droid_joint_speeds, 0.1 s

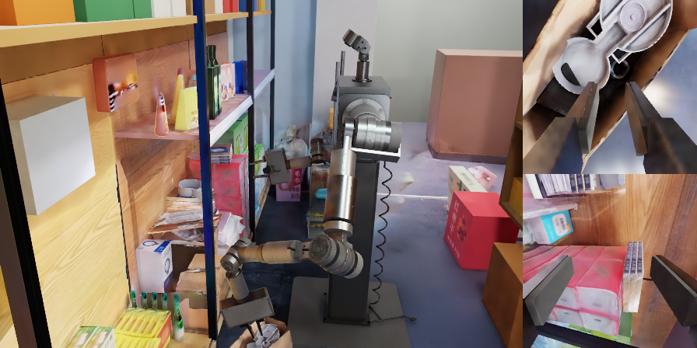R joints 103 -75 -134 -120 -41 72 -35, 432 -239 457, 96 -14 -25, 25 -4 97, 57. L joints -95 -45 132 -92 -57 74 49, 312 503 167, -23 -20 -95, -94 -22 28, 19. Camera 132 1705 1155, 13 -93 -34, -99 -14 0

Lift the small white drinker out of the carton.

[0.00, 0.00, 0.00, 0.00, 0.00, 0.00, 0.00, 0.29, 0.02, -0.14, 0.05, 0.21, 0.12, -0.10, 0.18, 0.76]
